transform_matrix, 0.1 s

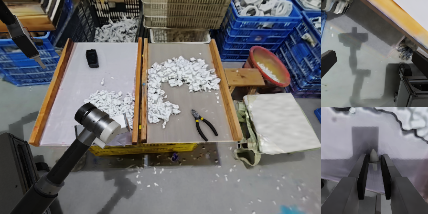R 569 -48 20, 7 19 -98, 95 -32 1, 13. L 467 417 97, -1 -2 -100, 2 -100 2, 82. Camera 579 -340 643, 31 40 -86, 82 -57 2
right matrix: 0.317 0.946 0.071 0.569 0.927 -0.324 0.189 -0.048 0.202 0.006 -0.979 0.020; gripper: 0.013
left matrix: 1.000 0.016 -0.014 0.467 0.016 -1.000 -0.020 0.417 -0.014 0.020 -1.000 0.097; gripper: 0.082

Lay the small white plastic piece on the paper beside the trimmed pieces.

right matrix: 0.313 0.947 0.078 0.569 0.927 -0.322 0.193 -0.048 0.207 0.012 -0.978 0.019; gripper: 0.032
left matrix: 1.000 0.018 -0.014 0.466 0.017 -1.000 -0.018 0.420 -0.014 0.018 -1.000 0.096
